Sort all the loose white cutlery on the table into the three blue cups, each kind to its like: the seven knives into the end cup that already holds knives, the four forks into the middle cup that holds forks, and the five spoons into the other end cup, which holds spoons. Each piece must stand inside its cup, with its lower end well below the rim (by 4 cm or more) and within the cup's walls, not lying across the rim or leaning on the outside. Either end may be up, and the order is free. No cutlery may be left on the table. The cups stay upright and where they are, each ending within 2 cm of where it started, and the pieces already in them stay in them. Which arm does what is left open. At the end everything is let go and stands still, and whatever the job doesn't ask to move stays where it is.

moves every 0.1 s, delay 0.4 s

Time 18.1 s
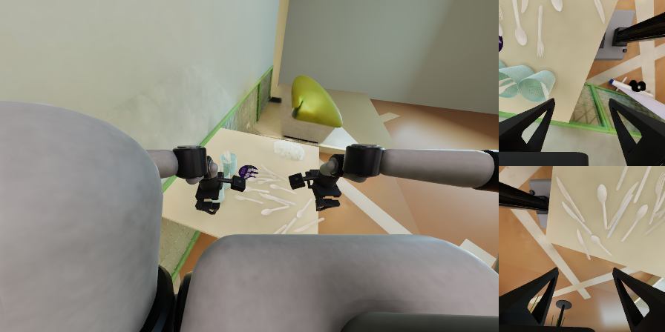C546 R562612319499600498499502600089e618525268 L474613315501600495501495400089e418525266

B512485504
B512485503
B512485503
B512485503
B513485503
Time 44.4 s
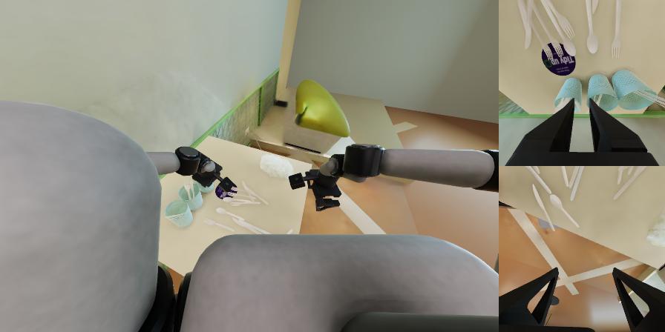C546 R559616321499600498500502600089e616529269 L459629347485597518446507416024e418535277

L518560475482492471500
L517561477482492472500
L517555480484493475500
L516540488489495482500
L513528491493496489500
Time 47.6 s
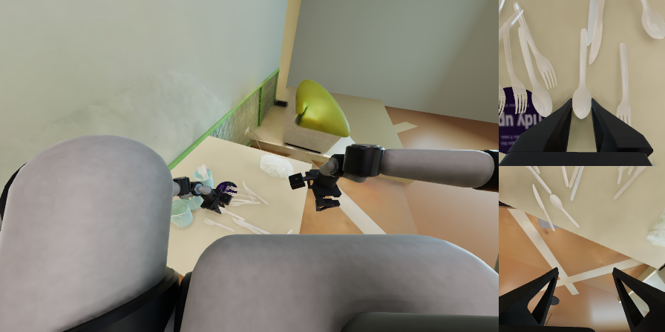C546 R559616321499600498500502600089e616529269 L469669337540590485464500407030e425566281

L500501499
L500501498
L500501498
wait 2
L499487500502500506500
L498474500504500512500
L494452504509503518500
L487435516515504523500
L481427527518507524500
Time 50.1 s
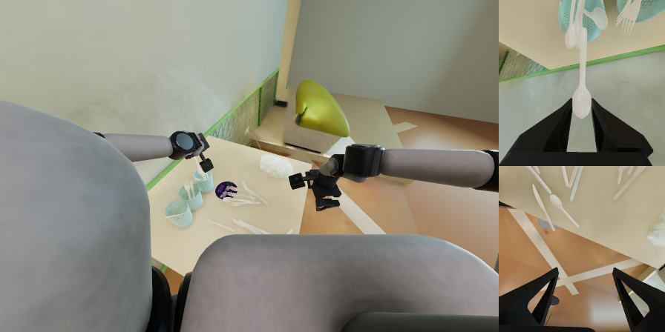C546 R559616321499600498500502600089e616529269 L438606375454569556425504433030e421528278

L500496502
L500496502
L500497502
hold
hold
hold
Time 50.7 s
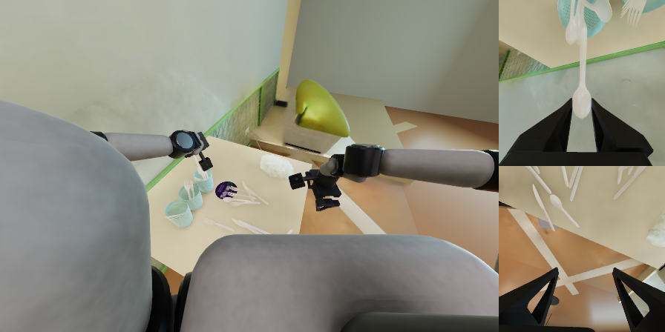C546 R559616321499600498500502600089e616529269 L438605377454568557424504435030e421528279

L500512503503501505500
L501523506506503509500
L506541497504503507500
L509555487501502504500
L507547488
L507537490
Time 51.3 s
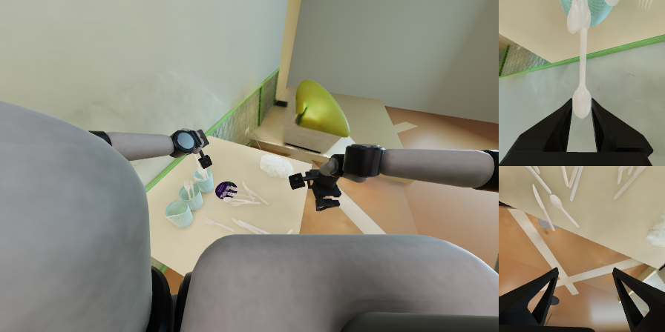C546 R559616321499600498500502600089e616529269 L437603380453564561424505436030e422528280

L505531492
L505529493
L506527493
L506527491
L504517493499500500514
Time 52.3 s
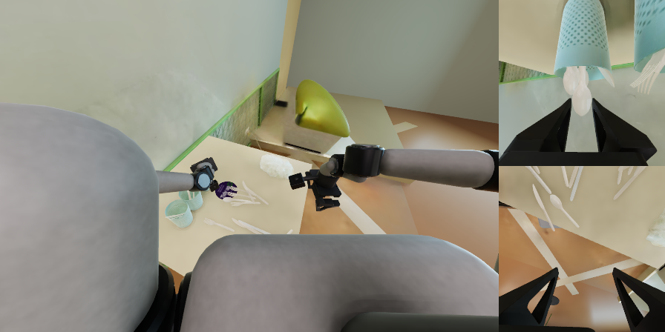C546 R559616321499600498500502600089e616529269 L441633375450557564422501438038e427548286

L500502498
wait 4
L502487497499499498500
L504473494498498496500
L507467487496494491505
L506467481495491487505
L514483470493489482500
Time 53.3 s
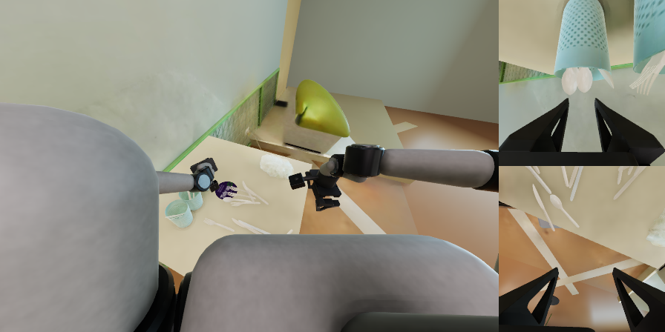C546 R559616321499600498500502600089e616529269 L442633375450558565422502438042e426547286

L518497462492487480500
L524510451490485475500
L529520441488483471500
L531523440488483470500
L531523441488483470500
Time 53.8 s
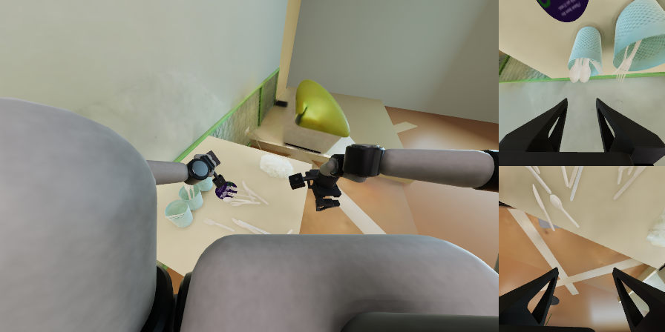C546 R559616321499600498500502600089e616529269 L450621364459574554431514429047e421537280

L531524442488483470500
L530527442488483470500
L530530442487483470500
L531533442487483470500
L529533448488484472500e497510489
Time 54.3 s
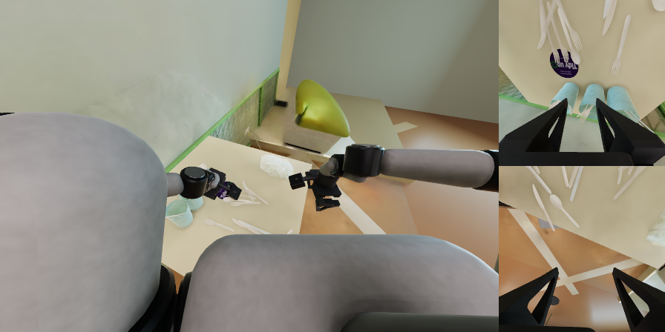C546 R559616321499600498500502600089e616529269 L467631336494596528465524409047e415539271

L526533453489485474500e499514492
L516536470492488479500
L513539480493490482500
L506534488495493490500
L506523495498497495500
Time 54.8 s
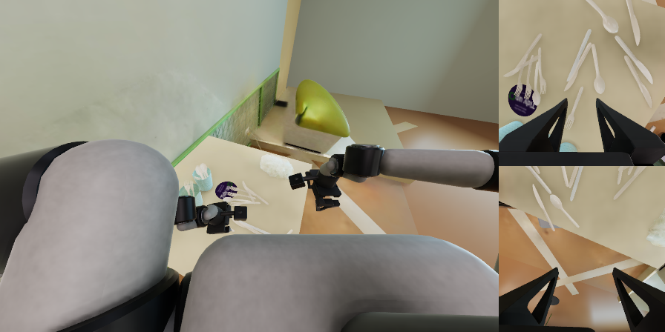C546 R559616321499600498500502600089e616529269 L484646308540591512504511401047e412545262

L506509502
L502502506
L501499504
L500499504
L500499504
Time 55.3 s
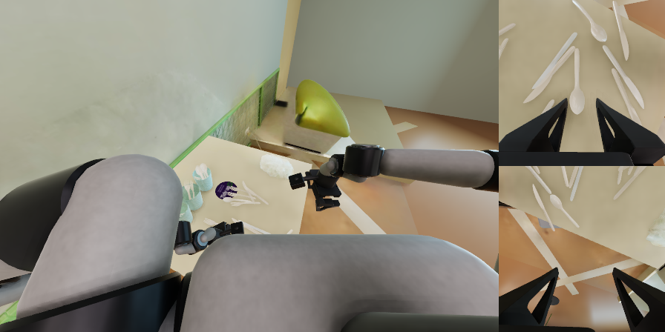C546 R559616321499600498500502600089e616529269 L488662298556582508516499401047e413556261

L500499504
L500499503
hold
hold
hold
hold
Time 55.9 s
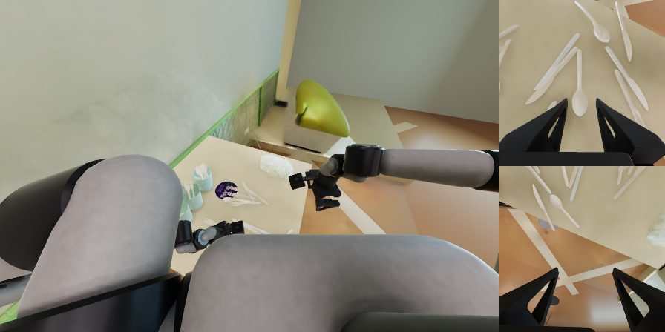C546 R559616321499600498500502600089e616529269 L489662299557582509516500401047e413557261

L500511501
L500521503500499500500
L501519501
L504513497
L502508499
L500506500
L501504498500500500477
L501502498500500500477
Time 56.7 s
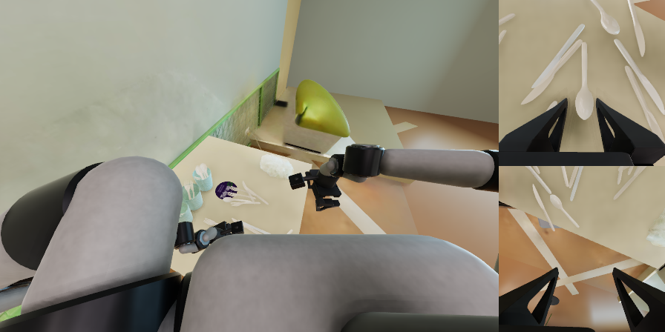C546 R559616321499600498500502600089e616529269 L488667301556582510518500402047e414561261

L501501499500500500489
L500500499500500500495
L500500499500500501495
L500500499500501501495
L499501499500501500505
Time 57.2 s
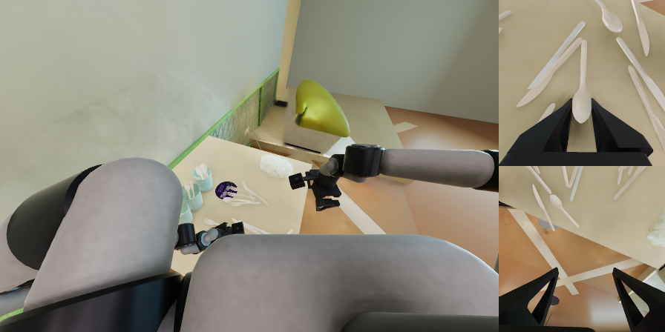C546 R559616321499600498500502600089e616529269 L489669301557582511518500402030e415563261

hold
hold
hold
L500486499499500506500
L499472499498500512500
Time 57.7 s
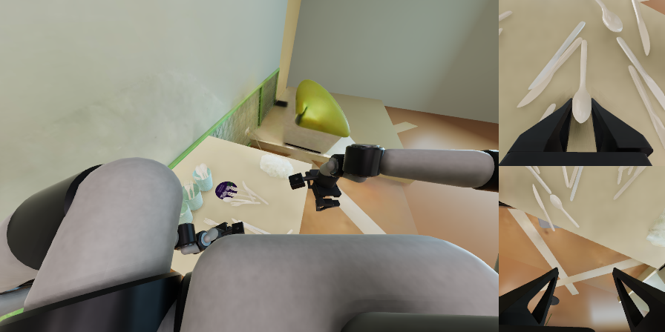C546 R559616321499600498500502600089e616529269 L489669301557582511518501402030e415562262

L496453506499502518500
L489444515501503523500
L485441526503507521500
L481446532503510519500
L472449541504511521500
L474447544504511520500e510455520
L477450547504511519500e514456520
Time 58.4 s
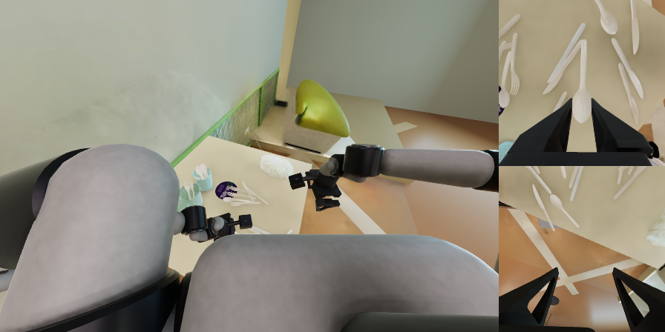C546 R559616321499600498500502600089e616529269 L487651303532594507514503401030e414551265

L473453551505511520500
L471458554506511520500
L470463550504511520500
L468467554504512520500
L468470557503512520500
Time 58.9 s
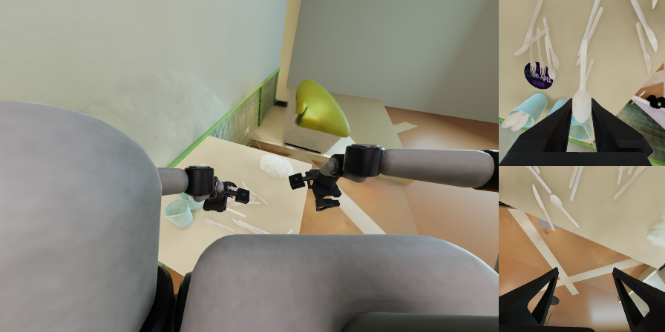C546 R559616321499600498500502600089e616529269 L475629319502600508494508400030e417534273

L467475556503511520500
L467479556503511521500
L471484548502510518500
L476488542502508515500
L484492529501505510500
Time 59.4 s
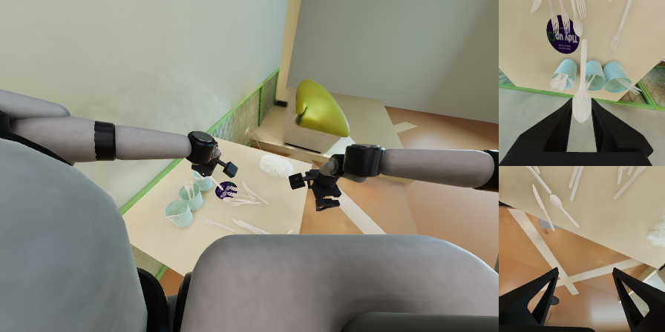C546 R559616321499600498500502600089e616529269 L456611351466592520469510405030e425521281

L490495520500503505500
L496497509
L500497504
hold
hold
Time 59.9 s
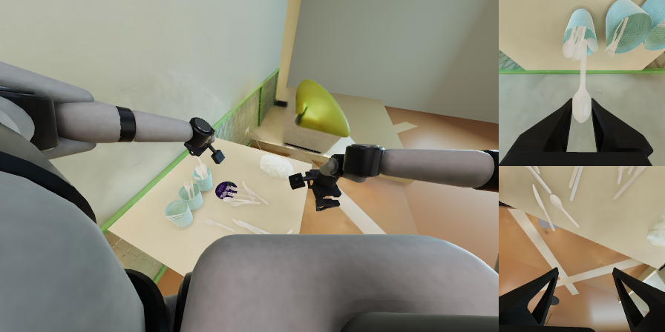C546 R559616321499600498500502600089e616529269 L442605372447579530455503411030e432520288

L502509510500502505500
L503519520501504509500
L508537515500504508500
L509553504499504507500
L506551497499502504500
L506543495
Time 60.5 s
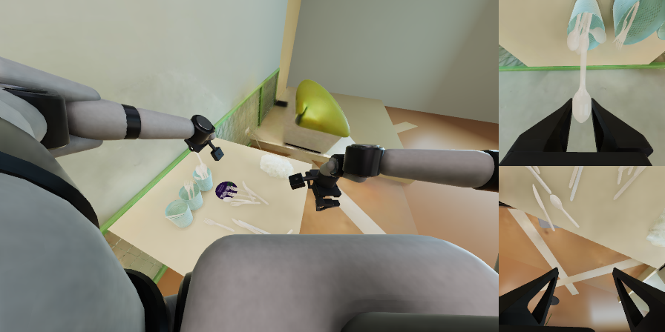C546 R559616321499600498500502600089e616529269 L441604378443575533452503412030e434522290

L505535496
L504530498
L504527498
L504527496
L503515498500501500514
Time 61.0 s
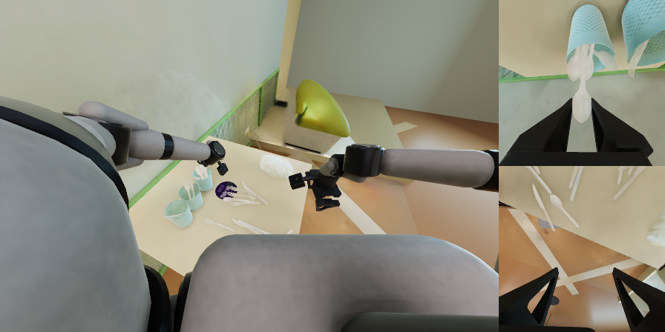C546 R559616321499600498500502600089e616529269 L444626379438571534450498414030e440536298

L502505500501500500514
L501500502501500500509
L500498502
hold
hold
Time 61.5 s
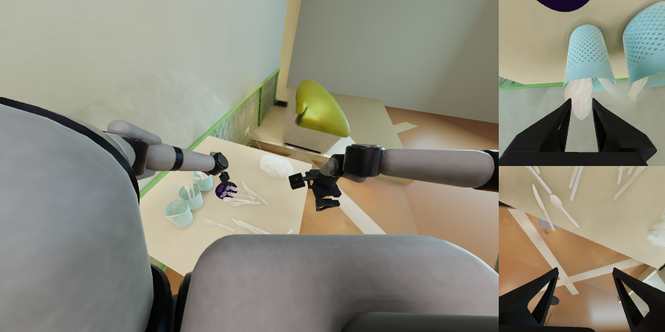C546 R559616321499600498500502600089e616529269 L445637377438571534449497414038e443544300

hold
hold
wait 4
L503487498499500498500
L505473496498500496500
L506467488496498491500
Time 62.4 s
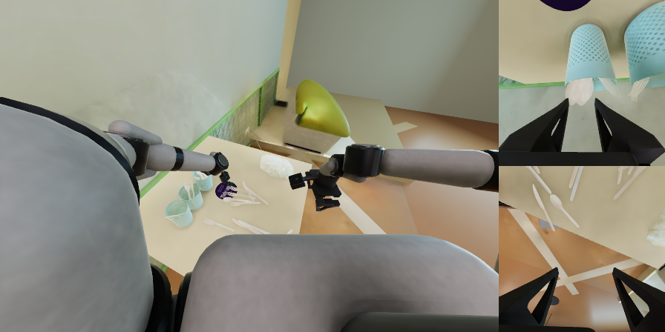C546 R559616321499600498500502600089e616529269 L445637377438571534449498414043e443544300

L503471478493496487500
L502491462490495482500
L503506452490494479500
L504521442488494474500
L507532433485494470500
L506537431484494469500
